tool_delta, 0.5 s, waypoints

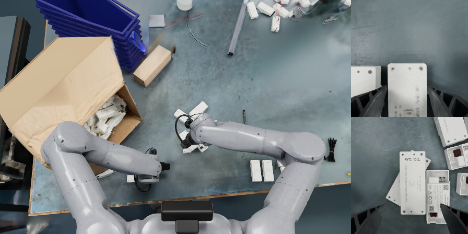R 87 1113 320, -10 98 14, 81 0 59, 58. L -79 1200 216, 0 98 21, 100 0 0, 42. Camera 1220, 1 93 36, 100 -1 0

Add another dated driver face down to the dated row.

R498499562500499499501 L500500500500500500499
